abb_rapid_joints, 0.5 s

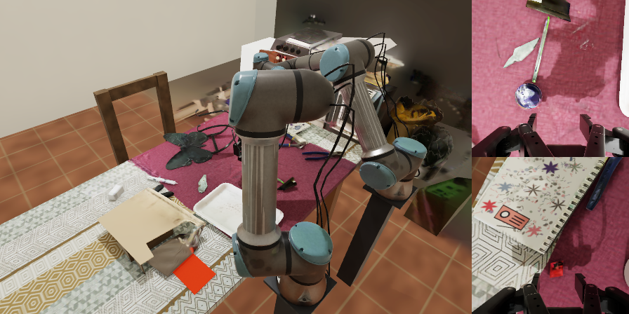R joints 83 -49 74 -116 -90 -38, 747 -269 58, 0 0 -100, -51 86 0, 54. L joints 50 -73 109 -126 -90 -52, 504 64 81, 0 0 -100, -22 98 0, 65. Camera -199 759 875, 57 -52 -63, -67 -74 0
T_ROB_R: MoveAbsJ [82.5,-48.6,74.0,-115.6,-90.3,-37.8], vmax, fine, tool0;
T_ROB_R: g_MoveTo 53.9;
T_ROB_L: MoveAbsJ [50.5,-72.9,108.7,-125.9,-90.2,-51.9], vmax, fine, tool0;
T_ROB_L: g_MoveTo 65.3;

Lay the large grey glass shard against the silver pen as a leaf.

T_ROB_L: MoveAbsJ [57.1,-72.2,109.7,-127.6,-90.1,-87.3], vmax, fine, tool0;
T_ROB_L: g_MoveTo 64.9;
